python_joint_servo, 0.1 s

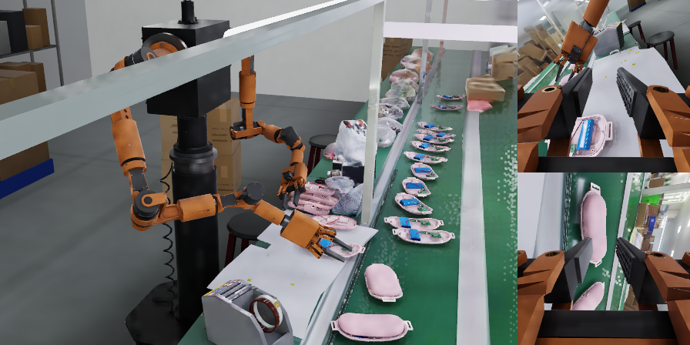R joints 123 -60 -141 -91 6 41 -45, 567 -220 99, 84 23 -49, 48 13 87, 30. L joints -86 -80 136 -105 -61 38 87, 355 -46 155, 17 -95 -27, -90 -4 -44, 31. Torso joints 30. Base. Camera 819 -1739 903, -30 89 -34, 95 32 0
right.servo_j([2.154, -1.052, -2.456, -1.583, 0.109, 0.716, -0.794])
right.gripper.move(0.030)
left.servo_j([-1.498, -1.394, 2.382, -1.827, -1.064, 0.655, 1.524])
left.gripper.move(0.031)
torso.move(0.030)
base.move(0.000, 0.000, 0.000)

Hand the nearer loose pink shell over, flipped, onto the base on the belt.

finish()
